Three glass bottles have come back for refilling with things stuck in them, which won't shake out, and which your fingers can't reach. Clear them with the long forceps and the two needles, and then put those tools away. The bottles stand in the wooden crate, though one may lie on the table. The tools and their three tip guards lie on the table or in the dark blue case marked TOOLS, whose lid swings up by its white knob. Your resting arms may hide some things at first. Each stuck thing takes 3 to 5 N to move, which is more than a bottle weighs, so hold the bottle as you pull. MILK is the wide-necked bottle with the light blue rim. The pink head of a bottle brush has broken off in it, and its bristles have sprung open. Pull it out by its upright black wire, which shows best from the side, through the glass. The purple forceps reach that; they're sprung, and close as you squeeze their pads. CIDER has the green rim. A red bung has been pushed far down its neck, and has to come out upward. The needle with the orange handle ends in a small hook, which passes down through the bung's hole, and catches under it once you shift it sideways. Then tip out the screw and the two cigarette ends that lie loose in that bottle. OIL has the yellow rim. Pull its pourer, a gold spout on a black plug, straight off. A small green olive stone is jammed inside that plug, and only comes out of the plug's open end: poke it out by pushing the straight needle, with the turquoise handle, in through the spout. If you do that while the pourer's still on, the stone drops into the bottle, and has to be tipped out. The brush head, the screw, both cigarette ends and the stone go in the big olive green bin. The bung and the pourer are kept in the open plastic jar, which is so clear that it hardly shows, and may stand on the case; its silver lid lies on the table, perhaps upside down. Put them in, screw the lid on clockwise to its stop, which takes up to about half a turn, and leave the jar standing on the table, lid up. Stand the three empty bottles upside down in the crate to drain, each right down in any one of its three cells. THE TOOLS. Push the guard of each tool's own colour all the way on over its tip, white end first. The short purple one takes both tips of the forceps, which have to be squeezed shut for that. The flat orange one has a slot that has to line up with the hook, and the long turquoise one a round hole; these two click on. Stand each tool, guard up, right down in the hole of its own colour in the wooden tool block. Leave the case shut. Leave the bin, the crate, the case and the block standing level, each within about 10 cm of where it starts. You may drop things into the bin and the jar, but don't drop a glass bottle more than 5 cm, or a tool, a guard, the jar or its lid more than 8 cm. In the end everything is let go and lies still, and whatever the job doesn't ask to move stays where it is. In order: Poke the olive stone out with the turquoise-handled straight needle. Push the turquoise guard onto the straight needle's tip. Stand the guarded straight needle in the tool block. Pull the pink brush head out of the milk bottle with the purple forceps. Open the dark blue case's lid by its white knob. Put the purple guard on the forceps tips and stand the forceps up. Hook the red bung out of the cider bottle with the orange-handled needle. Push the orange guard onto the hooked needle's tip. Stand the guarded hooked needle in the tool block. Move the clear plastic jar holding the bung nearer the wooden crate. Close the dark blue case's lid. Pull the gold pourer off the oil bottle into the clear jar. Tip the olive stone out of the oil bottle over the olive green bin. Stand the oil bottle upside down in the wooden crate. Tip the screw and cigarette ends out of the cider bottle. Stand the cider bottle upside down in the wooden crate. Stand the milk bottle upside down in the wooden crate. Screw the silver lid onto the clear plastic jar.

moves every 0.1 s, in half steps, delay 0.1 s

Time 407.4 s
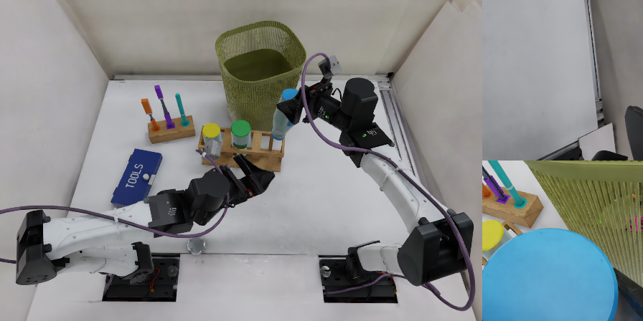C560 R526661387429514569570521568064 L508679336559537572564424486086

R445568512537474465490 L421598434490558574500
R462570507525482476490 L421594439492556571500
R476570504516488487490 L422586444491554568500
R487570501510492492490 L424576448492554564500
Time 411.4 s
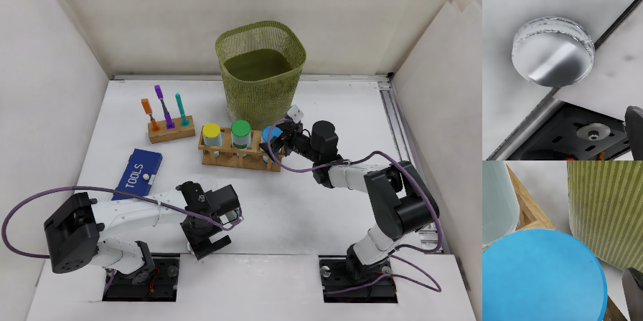C560 R519702388424517562563499577085 L465726310500600500551500414086

hold
hold
hold
R498496499
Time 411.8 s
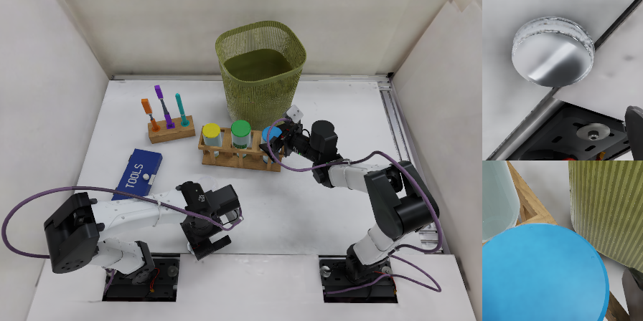C560 R519703388424518562563500577085 L465726310500600500551500414086

hold
R498496499
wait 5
L502502501501500498490
L503504499501500498490
L503512499500500500492
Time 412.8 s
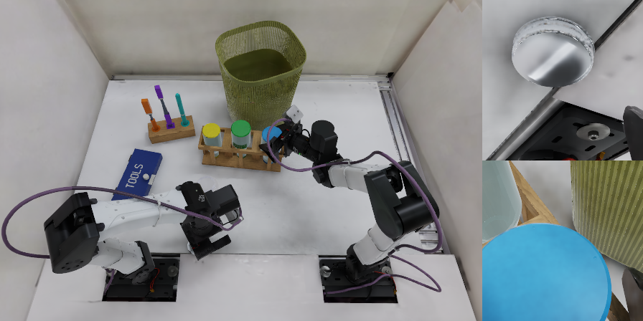C560 R519703388423518562563500578085 L465726310500600500551500414077

L503518499
L502528501
L502536504
L499532502
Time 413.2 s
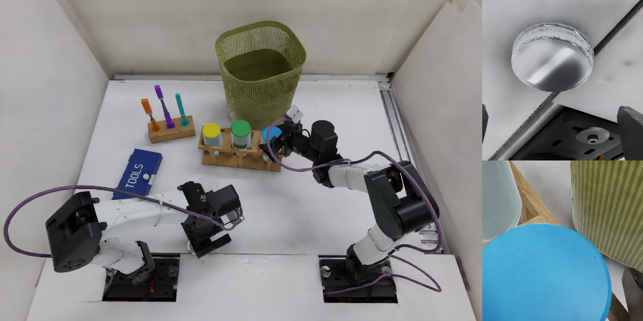C560 R519703388423518562563500578085 L466727311500600500551500414077

L494536498
L491534499
L491536499
L489536498
